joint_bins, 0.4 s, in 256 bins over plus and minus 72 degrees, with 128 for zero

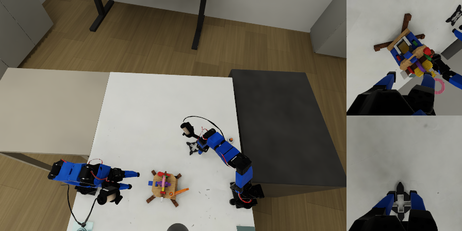R joints 60 27 -17 81 113, 169 -143 43, -2 -1 -100, -89 46 2, 25. L joints -3 -66 47 61 50, -6 122 145, -4 -73 -68, 71 -50 50, 45. Camera -90 -19 824, 47 2 -88, 8 -100 2

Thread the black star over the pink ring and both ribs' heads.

129 133 129 125 128 55 128 128 128 128 128 103
